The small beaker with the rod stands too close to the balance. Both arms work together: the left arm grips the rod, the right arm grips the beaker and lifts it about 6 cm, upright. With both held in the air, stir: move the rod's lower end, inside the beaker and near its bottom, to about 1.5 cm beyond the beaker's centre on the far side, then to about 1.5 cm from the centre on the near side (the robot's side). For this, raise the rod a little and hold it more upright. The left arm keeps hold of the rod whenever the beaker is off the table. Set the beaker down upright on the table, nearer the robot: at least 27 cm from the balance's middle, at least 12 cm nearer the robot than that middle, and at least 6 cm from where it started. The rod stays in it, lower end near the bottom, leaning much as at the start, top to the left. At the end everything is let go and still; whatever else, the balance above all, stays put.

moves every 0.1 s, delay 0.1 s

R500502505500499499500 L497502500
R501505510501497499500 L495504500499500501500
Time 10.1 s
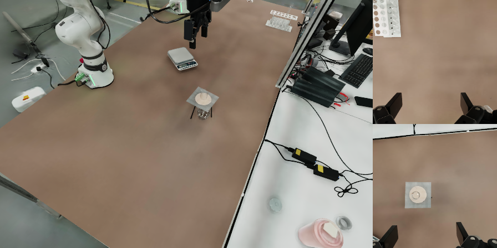C554 R515604418510599493452499412088e403554478 L630605655497600495457494410088e526554712

R501511523502494497500 L488508500499499502500
R502516535502490495500 L482511500498499503500
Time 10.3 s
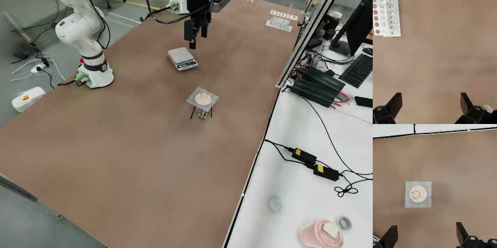C554 R515605419510599493453499412088e402554478 L630606655496600495457494410088e526554712

R500513533502491495500 L482509499497499503500
R497514537502490495500 L479510498496498503500
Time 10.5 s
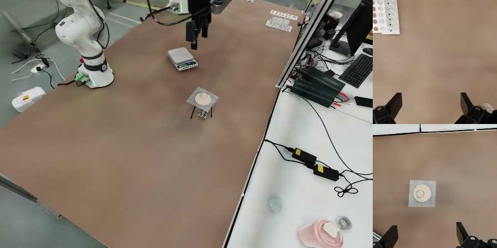C554 R517608423511599495456501410088e401553479 L628608655494600495457493410088e526554712

R496515540503489494500 L477511498496497503500
R497518544503488493500 L474513499495497503500
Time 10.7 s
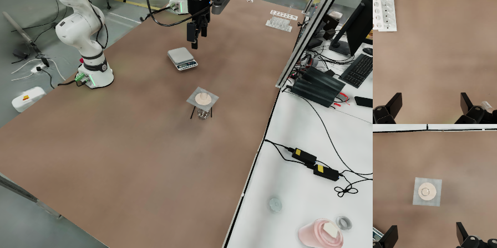C554 R517610428513599497461502408088e399553480 L626609655493600495457492410088e524553713

R496514536502490494500 L479510499496497502500
R495515537502490494500 L478511500496497503500
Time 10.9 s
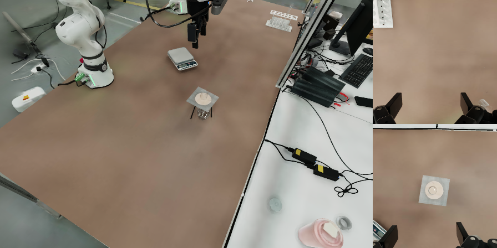C554 R517613434515599499466505406088e397552482 L623611655491599493458490410088e522553713

R496516539503489493500 L477511500496497503500
R497518543503488492500 L475513499495496504500
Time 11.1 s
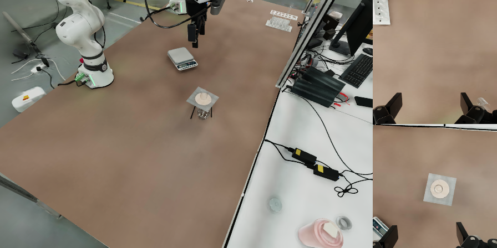C554 R517615439517599501470506405088e394551484 L620613655489599493458489410088e520552714

R496514534502490493500 L480510499496496503500
R496515535502490494500 L479511500496496503500
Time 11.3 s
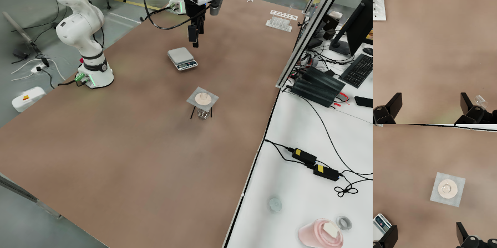C554 R518618445519598504476509403088e392551485 L617615655487599491459487410088e519552715

R496515537503489493500 L478512499495496503500
R497518542503488492500 L475514499495496503500
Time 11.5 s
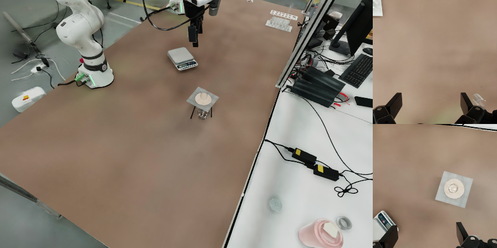C554 R517621450521598506480510402088e390551486 L615617654485598490460485409088e517551716

R497513533502491494500 L480510499496497502500
R496514534502490494500 L479510500496497503500
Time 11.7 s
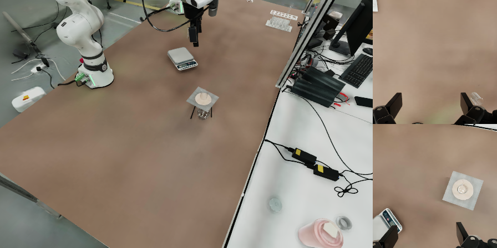C554 R518624455523597509486513402088e388550487 L612619654484598489461483409088e515551716

R497514536502489493500 L478511499495496503500
R499516541503488492500 L476513498495496504500
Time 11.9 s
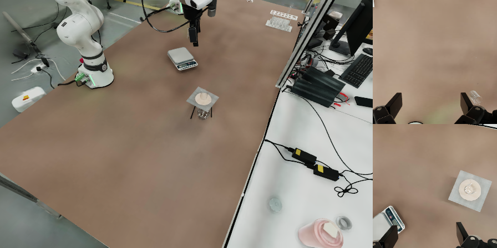C554 R518626460524597512491514401088e387550488 L609621654482598488462482409088e514551717

R498512532502491493500 L481510499496496502500
R497513533502490493500 L480511499496497502500
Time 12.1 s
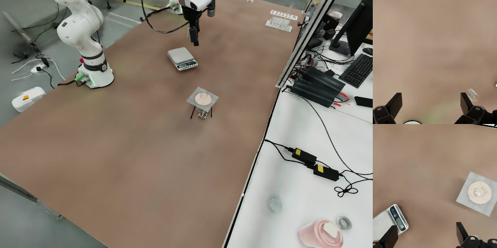C554 R518629466525596515497516401088e386550489 L606623654480597486463480409088e512550718

R498514535503489493500 L479511498496496503500
R498516540503488492500 L475513497495496504500
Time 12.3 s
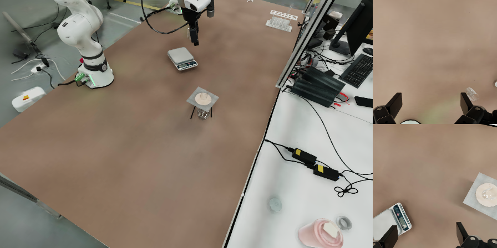C554 R518631471526595517502517402088e385550490 L604625654479597486464479409088e511550718

R499518543503487492500 L474515497495496504500
R499519545503487492500 L473516497495496504500
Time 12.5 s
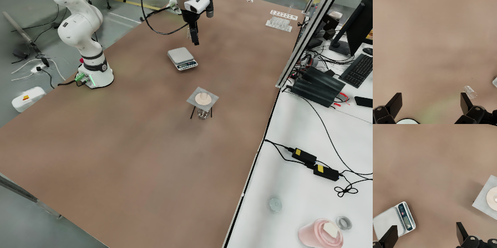C554 R518634477528594521508519402088e384550490 L600627654477596484466476409088e509550719

R498519544503487492500 L473516497495496504500
R499519543503487491500 L473515496495496504500
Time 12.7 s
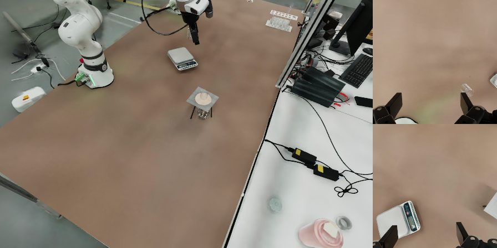C554 R518638484528593524515521403088e384550490 L597630653474595482467474409088e507550720

R499519543503487491500 L473515496495496504500
R499518541503487491500 L474515495495497503500
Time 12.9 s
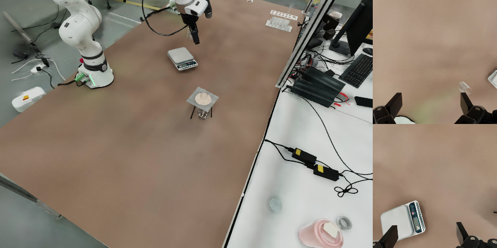C554 R518641490529591528522522405088e384550491 L593632653472594481469472409088e506549720

R499518542503487492500 L473515495495497503494
R500519542503486492500 L473515494495497503494
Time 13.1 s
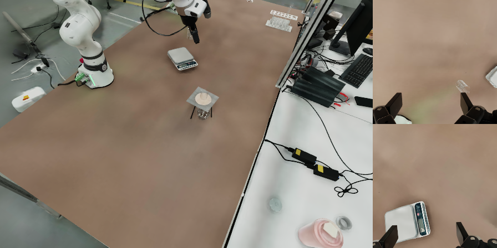C554 R518644497530590532529523407088e384550491 L590635653470593479471470409087e504549721

R502519540503487492500 L473515494495497503495
R504521540503487492500 L473515494495497504500
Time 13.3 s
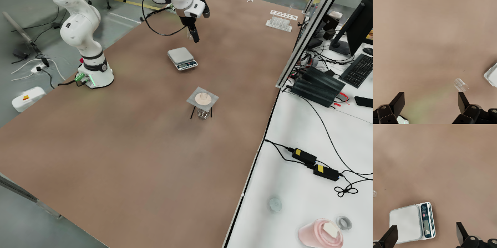C554 R517647504530588536536524410088e384550491 L587638652468592477473468409082e503549722

R505523540503487492500 L473516493495497504500
R505522539503487492500 L474515493495498503500
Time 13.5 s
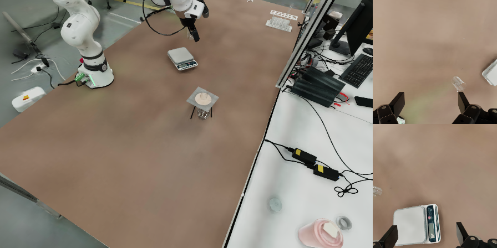C554 R517650510531586540543525413088e385550491 L583640652466591476475466409082e501549722

R506523540503487492500 L474515493495498503491
R506523540503487492500 L474515493495498503491
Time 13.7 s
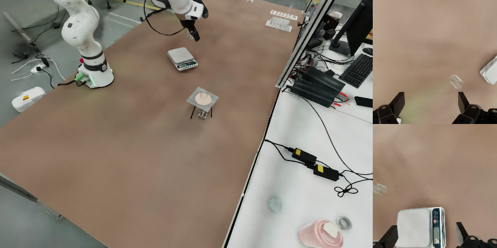C554 R517653516530585544550525417088e388550491 L580643651464590474477464409080e500549723

R506522538503487492500 L475515493495498503493
R506522538503487492500 L475515493495498503494
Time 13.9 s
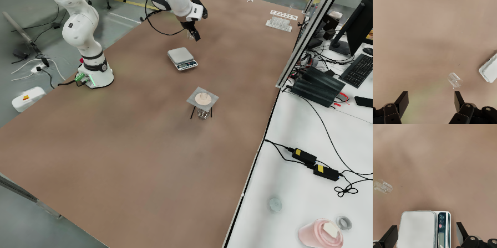C554 R517657523530583548556526421088e390551492 L576645651462588473479463410072e499549723

R506522539503487492500 L474516493494498503494
R507521537502488493500 L475515493494498503500
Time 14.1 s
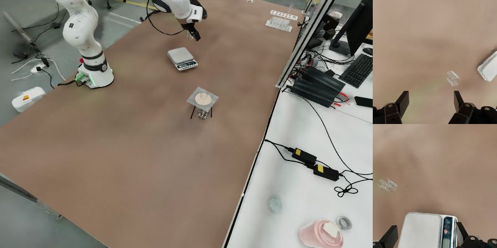C554 R517660529528581551562526426088e393551492 L573648650460587471481461410068e498549723

R509521539502487492500 L475516492494498503494
R511521541503487492500 L475516492494498503494
